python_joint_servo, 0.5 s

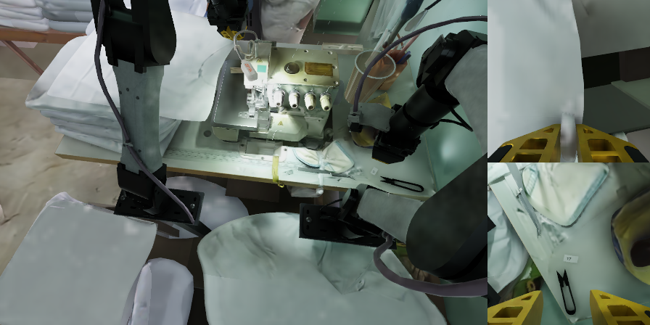R joints -18 66 46 -68 1 -88, 164 -279 122, 3 -1 -100, 94 -34 3, 32. L joints -14 128 121 -71 7 -7, 464 90 153, 17 -16 -97, -15 -98 13, 8. Camera -110 -21 581, 40 9 -91, 12 -99 -4
right.servo_j([-0.309, 1.153, 0.794, -1.180, 0.014, -1.534])
right.gripper.move(0.032)
left.servo_j([-0.240, 2.236, 2.107, -1.240, 0.118, -0.119])
left.gripper.move(0.008)

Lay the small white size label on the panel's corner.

right.servo_j([-0.450, 1.290, 0.645, -0.946, 0.037, -1.550])
right.gripper.move(0.033)
left.servo_j([-0.314, 2.313, 2.178, -1.213, 0.034, -0.338])
left.gripper.move(0.000)
